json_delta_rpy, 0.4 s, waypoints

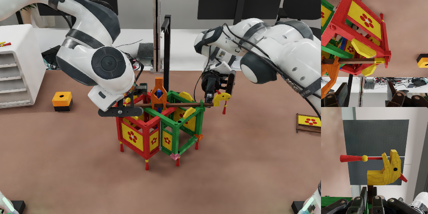R 342 -185 224, -98 22 -1, -1 -1 100, 10. L 272 104 309, 70 0 -71, -2 100 -3, 67. Camera -502 0 817, 81 -1 -59, 0 -100 1

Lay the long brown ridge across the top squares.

{"right": {"position": {"x": 0.2, "y": 0.3, "z": 0.2}, "grip": 0.25}, "left": {"position": {"x": -0.1, "y": 0.0, "z": 0.1}}}
